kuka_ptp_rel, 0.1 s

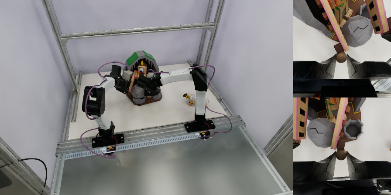R joints 65 100 78 -47 44 62, 246 -5 134, 73 -5 -68, -9 -100 -3, 33. L joints -21 73 54 -27 16 21, 306 155 139, 52 -48 -71, -72 -69 -6, 32. Camera -687 178 999, 72 -13 -69, -18 -98 0

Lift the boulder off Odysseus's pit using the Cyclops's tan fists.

R: PTP_REL {A1 -0.12, A2 -1.00, A3 -1.61, A4 1.06, A5 0.23, A6 -1.43}
R: GRIP(0.0)
L: PTP_REL {A1 0.88, A2 0.16, A3 -0.26, A4 0.55, A5 0.68, A6 1.12}
L: GRIP(0.0)
